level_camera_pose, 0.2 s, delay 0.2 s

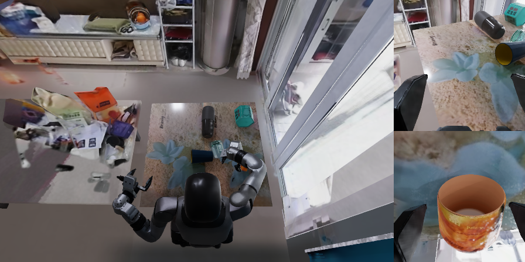R 235 1140 469, 30 95 -11, 30 2 95, 81. L -248 998 357, 39 27 88, 91 0 -41, 81. Camera 1182, 0 86 51, 100 0 0
R559785367530595489530502595081 L438749339539527588591500459081

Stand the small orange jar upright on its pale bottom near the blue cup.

R560788367531594488530502595081
